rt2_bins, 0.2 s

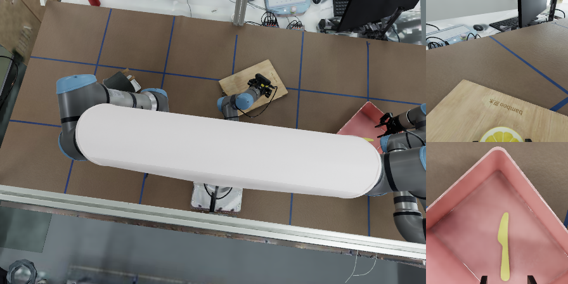R 334 -773 164, -3 17 -99, -98 -18 0, 50. L 574 -192 65, 66 -40 -63, -51 -86 0, 57. Camera -185 29 1581, 25 2 -97, 12 -99 1

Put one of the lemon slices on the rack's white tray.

0 128 128 128 128 128 128 109 142 144 129 128 136 144 152
